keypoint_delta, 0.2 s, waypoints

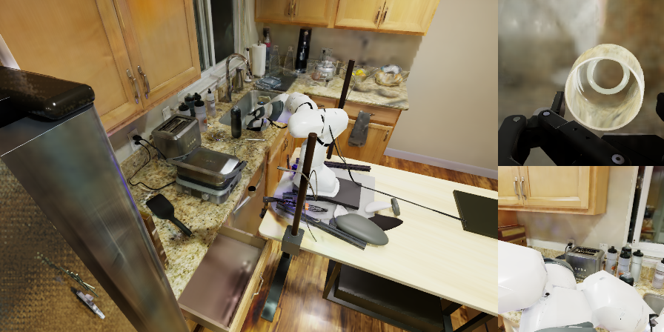R 34 1107 1645, -15 98 12, 92 19 -36, 85. Camera 964, 0 64 77, 100 0 0

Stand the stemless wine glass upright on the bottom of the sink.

R500485499
